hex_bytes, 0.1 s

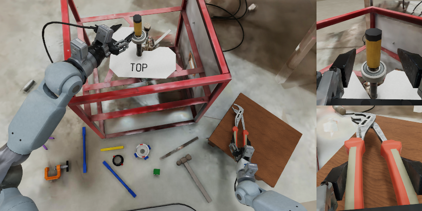R 472 1087 216, 18 44 88, 98 -4 -18, 69. L -83 645 511, 54 25 80, 83 0 -56, 58. Camera 1297, 4 94 33, 100 -5 0

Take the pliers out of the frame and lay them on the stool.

82A8A58457E184C7EEBB580682881C7F08077EE711
